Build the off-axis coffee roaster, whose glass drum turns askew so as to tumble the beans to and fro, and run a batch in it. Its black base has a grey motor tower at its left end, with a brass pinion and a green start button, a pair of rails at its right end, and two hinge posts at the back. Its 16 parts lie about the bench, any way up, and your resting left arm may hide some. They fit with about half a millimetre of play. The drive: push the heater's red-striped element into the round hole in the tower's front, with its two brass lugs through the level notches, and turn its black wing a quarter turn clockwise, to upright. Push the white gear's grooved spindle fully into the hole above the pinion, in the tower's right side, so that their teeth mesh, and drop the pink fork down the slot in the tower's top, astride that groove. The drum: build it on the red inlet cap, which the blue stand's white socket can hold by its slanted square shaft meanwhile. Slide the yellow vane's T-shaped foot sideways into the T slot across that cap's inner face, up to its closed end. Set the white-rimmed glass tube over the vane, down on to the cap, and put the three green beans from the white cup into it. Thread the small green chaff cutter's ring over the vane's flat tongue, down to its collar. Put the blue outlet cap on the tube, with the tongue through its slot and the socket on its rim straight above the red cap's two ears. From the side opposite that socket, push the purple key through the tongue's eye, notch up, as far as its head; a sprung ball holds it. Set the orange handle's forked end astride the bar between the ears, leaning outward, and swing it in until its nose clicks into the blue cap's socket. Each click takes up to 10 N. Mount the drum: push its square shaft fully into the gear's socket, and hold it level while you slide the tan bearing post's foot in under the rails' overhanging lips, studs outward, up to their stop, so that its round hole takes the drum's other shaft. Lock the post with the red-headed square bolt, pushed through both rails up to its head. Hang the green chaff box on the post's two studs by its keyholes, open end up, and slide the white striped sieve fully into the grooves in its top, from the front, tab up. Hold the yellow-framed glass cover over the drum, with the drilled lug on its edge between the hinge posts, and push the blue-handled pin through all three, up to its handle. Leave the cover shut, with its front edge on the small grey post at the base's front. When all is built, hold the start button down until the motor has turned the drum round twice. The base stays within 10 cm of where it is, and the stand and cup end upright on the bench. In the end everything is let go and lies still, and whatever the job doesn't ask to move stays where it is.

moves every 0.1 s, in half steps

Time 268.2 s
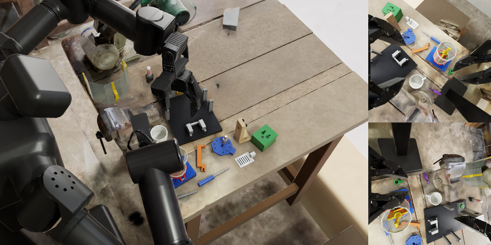C557 R471774390488590543595498531035e488723292 L497764428506597477408514537084e417697483

R502556468490488498500e490464462
R500562460486488498500
R495544469489492501500
R495536485494492501500e497486490
R497538490496494500500
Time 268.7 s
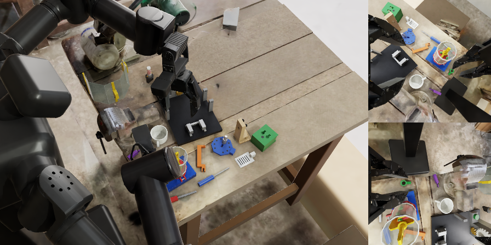C557 R472785384486592536593500538035e487718286 L497764428506597477408514537084e417697483

R497536490496496500500
R497528490
R496524493497498499500
R496520493
R496518496496496502500
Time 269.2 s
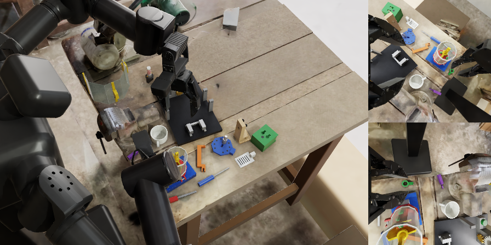C557 R472791383486593533592499540035e486719285 L497764428506597477408514537084e417697483

R496516496e504492504
R496516497e506490504
R503514496499498498500
R504508498
hold
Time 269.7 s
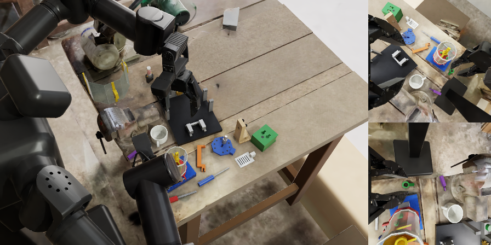C557 R471795382485594532591501542035e486718286 L497764428506597477408514537084e417697483

hold
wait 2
R499512503499500498500
R496522506
R494526505
R493522504496500502500
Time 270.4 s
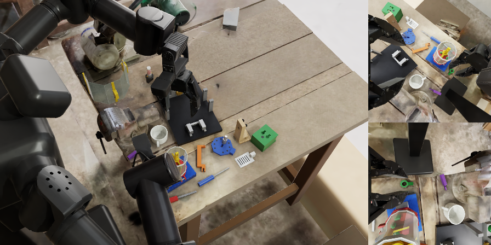C557 R472798383486594531591500542035e487719287 L497764428506597477408514537084e417697483

R494514501
R495512503
R496514502
R495516503
R496516504
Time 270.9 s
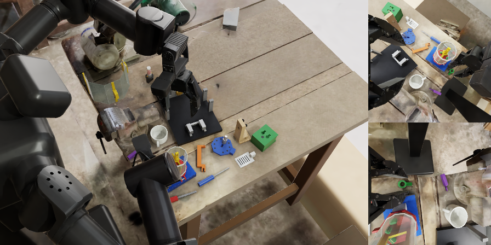C557 R471801384485594530591501542035e487721289 L497764428506597477408514537084e417697483

R496510502
R496504500500500500464e504492503
R497502499500500500464e504492503
R504500500499500498475
R502500499499500498479
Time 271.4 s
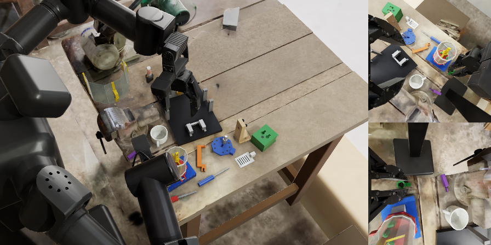C557 R470802384485594530591501542021e488721290 L497764428506597477408514537084e416697484

R500500500500500500479
R500500500500500500479
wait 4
R502484499 L470500506492492511500
R500468500 L441500512483484520500
R504444504 L432500521480482522500
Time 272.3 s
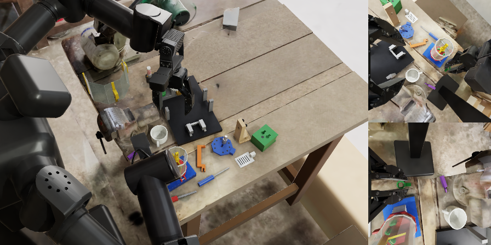C557 R470798383484594529591502542021e489720290 L489764429499595470405509530084e413698486

R504428504 L431502519480482523500
R508448507 L457502513488488515500
R509448509 L485502505496496504500
R501436502
R507422510e514454506
